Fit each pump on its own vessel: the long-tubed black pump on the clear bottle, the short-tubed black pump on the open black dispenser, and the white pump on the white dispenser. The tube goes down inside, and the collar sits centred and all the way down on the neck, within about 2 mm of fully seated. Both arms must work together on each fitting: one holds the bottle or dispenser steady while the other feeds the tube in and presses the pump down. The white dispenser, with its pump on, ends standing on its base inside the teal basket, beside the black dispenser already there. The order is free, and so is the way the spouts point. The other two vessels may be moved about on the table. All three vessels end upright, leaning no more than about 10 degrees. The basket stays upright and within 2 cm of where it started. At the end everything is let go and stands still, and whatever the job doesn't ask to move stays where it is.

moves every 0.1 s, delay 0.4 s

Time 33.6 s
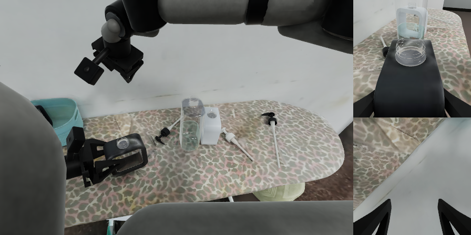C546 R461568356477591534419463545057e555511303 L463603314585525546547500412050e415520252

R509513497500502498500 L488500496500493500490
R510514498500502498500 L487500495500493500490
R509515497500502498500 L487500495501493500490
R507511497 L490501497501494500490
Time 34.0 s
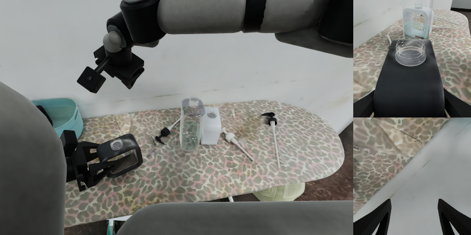C546 R462573355479592534418465546057e555512303 L460602313582524552553501415050e415519249

R508509498500502498500 L490502497500494500490
R510510498500502497500 L489502496500493500490
R513513497500502496500e505506501 L487502495500493500490
R512512496500502496500e506506501 L487503495500493500490
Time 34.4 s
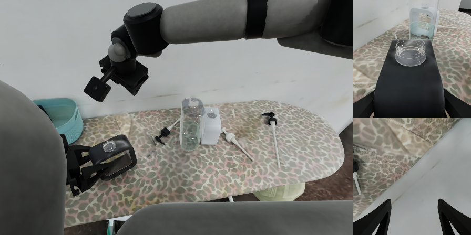C546 R465578353482592534418467547057e555513303 L456601311578524558559502419050e415518246

R513513496500503496500 L487503496500493500490
R514514496500503496500 L486504496500492500490
R513512496500503496500 L486503495500493500490
R511509497500502497500 L488503496500494500490
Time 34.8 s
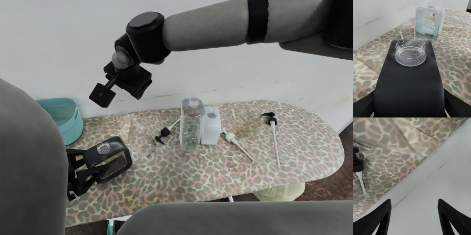C546 R467581353486593535418469548057e556513303 L453601309574524563564501423050e415517245

R511509497500502496500 L487504496500494501490
R512509497500503495500 L484504496500493501490
R513510496500503495500 L483505495500492501490
R511510496500503495500 L482505495500491501490
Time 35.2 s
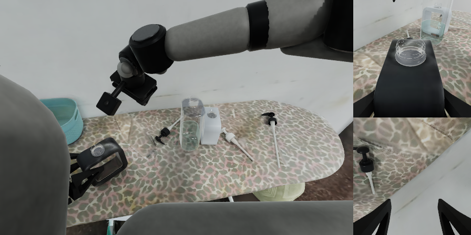C546 R472586351492593535418474550057e557514303 L450601308570523568569501428050e415517244

R511511495500502494500 L483505495500492501490
R511510495501502494500 L483505494500493501490
R510509496501503495500 L484505494500493501490
R510510496500503494500 L485505495499493501490
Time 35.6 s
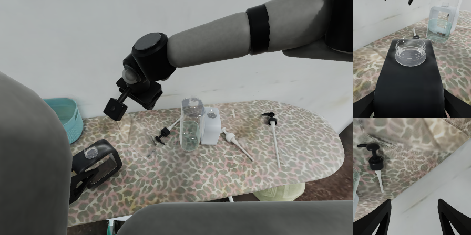C546 R476590350498594535418479553057e557514303 L446602306565523573575501433050e415518244

R510510495500503493500 L486504495499493501490
R510510495500503493500 L486504495500493501490
R510508498501503494500 L487504495500494500490
R509508499501503494500 L488505496500495500490
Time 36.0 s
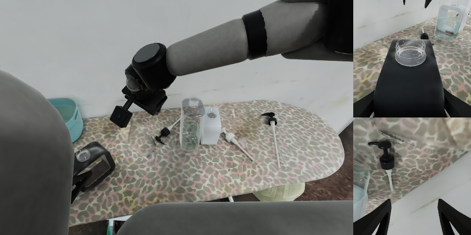C546 R481594349506593535418485555057e555514303 L442603305559523578579502439050e415518243

R508507498501503495500 L489504497500495500490
R505507498501503497500 L491505498500496501490
R504507499 L494504499
R504507499500501498500 L496504500
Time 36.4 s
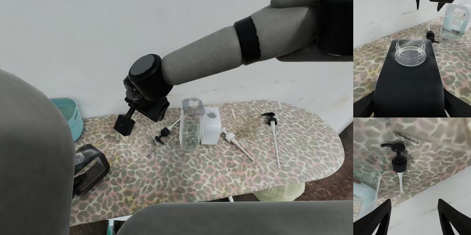C546 R484598347515592535418492557057e553514303 L438603303554523581583502444050e415518243

R504507499 L497504499
R503508498 L496504499
R503508498500502499500 L496504499
R503507498 L496504500
